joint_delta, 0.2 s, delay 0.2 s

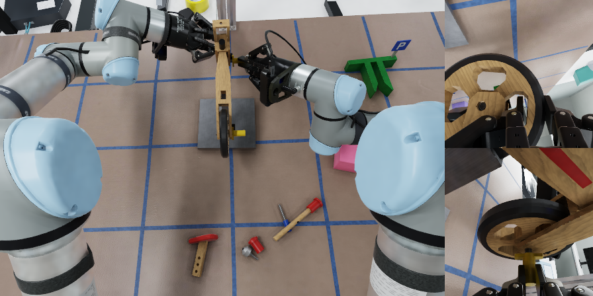R joints 90 -47 104 -210 -45 -91, 720 -47 160, 63 70 -33, 45 1 89, 14. L joints -91 -135 -74 -44 34 -93, 775 10 169, 15 -83 -54, 97 1 24, 24. Camera 179 -17 801, 41 4 -91, -2 -100 -6

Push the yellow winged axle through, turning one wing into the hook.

R499512494483512516487 L500500500500500500499
